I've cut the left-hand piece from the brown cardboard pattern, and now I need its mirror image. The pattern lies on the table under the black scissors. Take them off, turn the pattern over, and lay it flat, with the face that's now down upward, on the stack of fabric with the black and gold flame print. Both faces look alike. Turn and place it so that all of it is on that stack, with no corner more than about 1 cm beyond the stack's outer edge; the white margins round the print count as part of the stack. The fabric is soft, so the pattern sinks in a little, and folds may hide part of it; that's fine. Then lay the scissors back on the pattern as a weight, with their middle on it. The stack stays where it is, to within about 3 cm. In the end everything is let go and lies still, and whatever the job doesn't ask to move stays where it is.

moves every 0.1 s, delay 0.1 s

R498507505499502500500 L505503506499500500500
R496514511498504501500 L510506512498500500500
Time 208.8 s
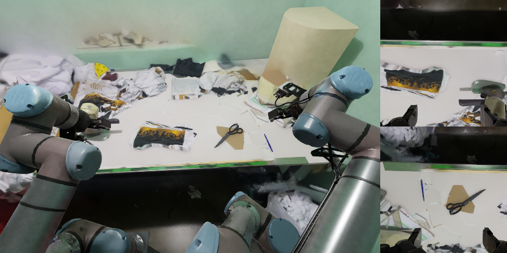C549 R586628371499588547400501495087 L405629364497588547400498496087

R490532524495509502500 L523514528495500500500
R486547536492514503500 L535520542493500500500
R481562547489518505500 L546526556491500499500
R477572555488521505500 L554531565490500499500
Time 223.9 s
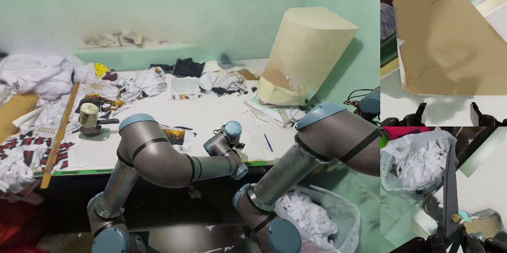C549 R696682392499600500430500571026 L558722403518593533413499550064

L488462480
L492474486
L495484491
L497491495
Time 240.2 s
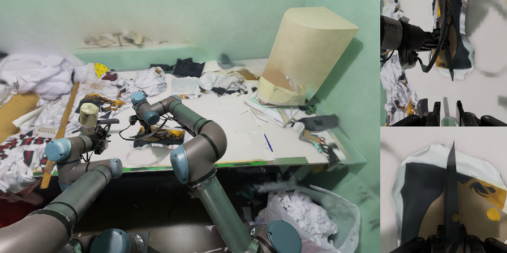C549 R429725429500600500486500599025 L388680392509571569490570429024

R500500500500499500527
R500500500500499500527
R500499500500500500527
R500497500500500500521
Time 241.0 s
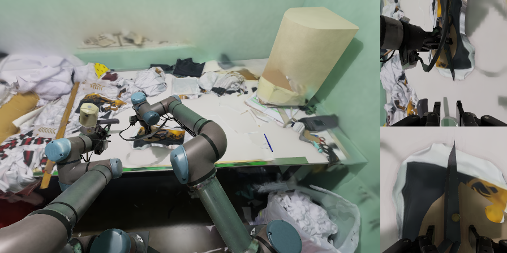C549 R429724429501600500486501599052 L388680392509571569490570429024

R499441495
R500427489
R500417483
R500413479
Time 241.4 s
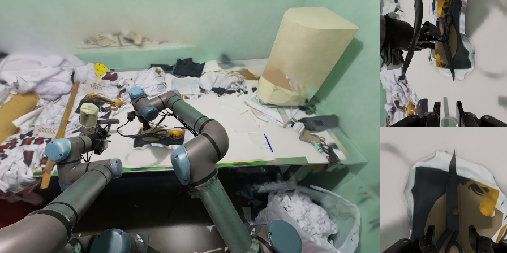C549 R429711427501600500485500599052 L388680392509571569490570429024

R500412476
R500422478
R500432480
R501449485
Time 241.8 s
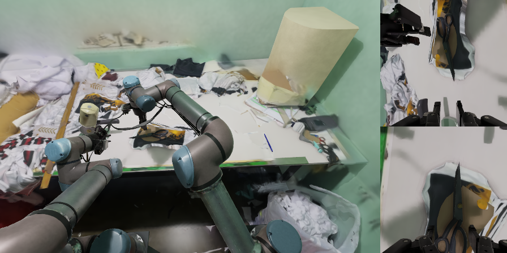C549 R429692422501600500485500599052 L388680392509571569490570429024

R501463490
R500476494
R500484497
R500490498
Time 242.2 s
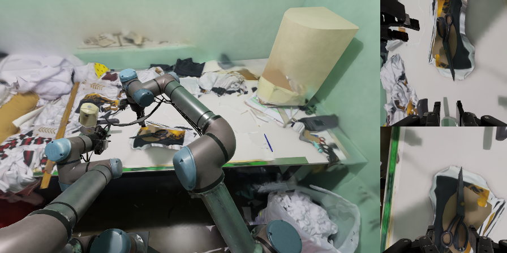C549 R429684420501600500485500599052 L388680392509571569490570429024

R500492499
R500494500
R500495500
R500495500
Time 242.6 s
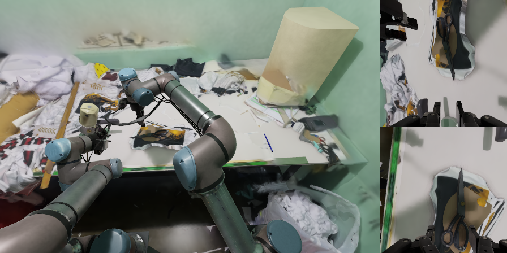C549 R429683419500600500486500599052 L388680392509571569490570429024

R500497500
R500498500
hold
hold
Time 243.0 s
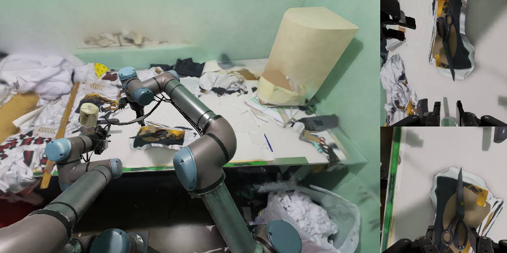C549 R429682419500600500486500599052 L388680392509571569490570429024

hold
hold
hold
hold
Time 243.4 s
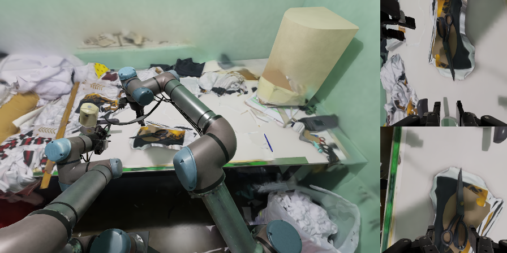C549 R429682419500600500486500599052 L388680392509571569490570429024

hold
hold
hold
hold
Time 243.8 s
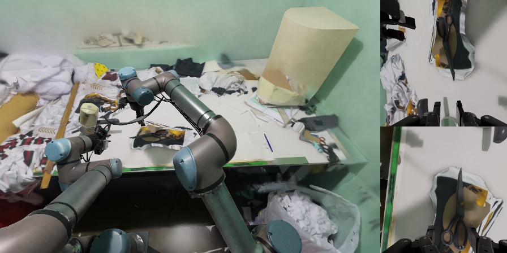C549 R429682419500600500486500599052 L388680392509571569490570429024

hold
hold
hold
hold
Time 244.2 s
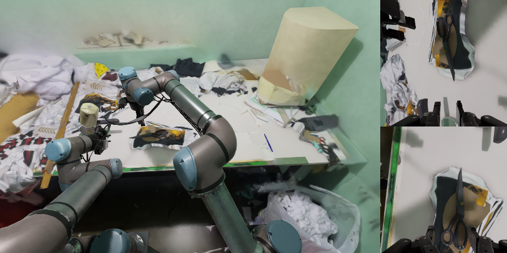C549 R429682419500600500486500599052 L388680392509571569490570429024

done
